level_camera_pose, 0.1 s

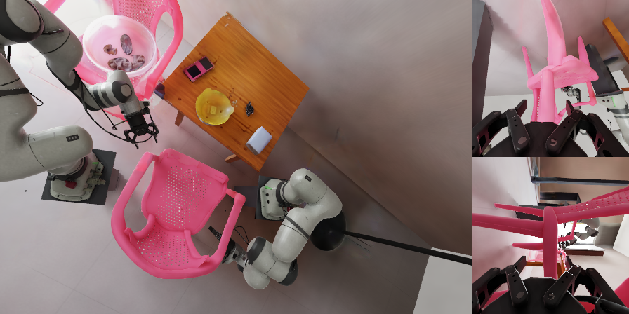R 310 1290 -236, -74 -1 67, -2 -100 -4, 88. L -44 1156 203, 40 45 -80, 92 -21 34, 88. Camera 1125, 33 93 14, 94 -34 0
R578823191426499567498400496088 L489789301540545420592479534088

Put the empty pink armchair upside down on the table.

R576822192426498567498400496088 L490790299540545420592479534088
